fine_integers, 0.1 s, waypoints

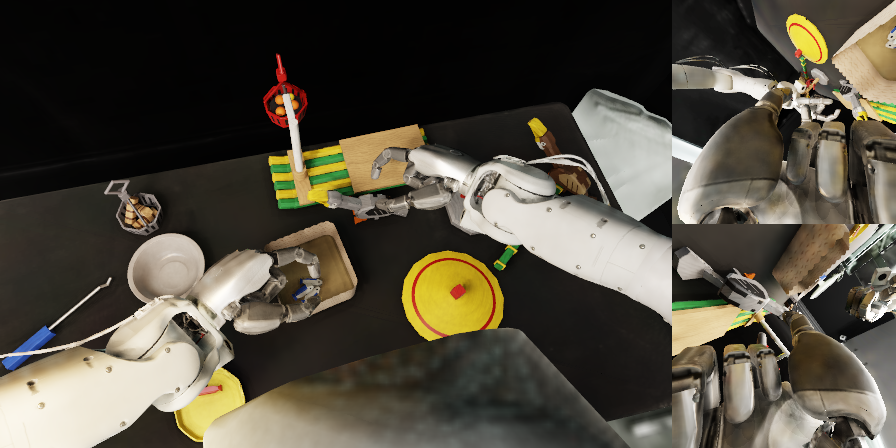R 540 -115 94, 6 75 -66, -100 9 1, 42, tips -58 -64 202, -54 -115 202, -28 -75 100, -8 -78 94, 10 -86 82. L 373 26 163, -12 -81 -57, 99 -14 -1, 25, tips -46 79 194, -45 113 195, -26 77 97, -6 80 93, 13 86 84. Camera 180 34 788, 41 -8 -91, -20 -98 0
53986,-11480,9443,-16282,17812,7502,4158,-5801,-6426,20168,-5406,-11548,20158,-2832,-7472,9959,-837,-7801,9367,989,-8586,8179,37275,2603,16299,17645,15491,-9394,2497,-4605,7881,19449,-4510,11283,19483,-2587,7718,9730,-559,7953,9314,1319,8627,8390

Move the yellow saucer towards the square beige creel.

53947,-11479,9406,-16117,17838,7516,4448,-5786,-6465,20161,-5384,-11500,20148,-2832,-7473,9959,-843,-7809,9358,989,-8588,8178,34031,3188,14174,21121,13429,-7547,2381,-4609,7878,19451,-4512,11288,19485,-2587,7718,9730,-559,7954,9313,1316,8633,8385
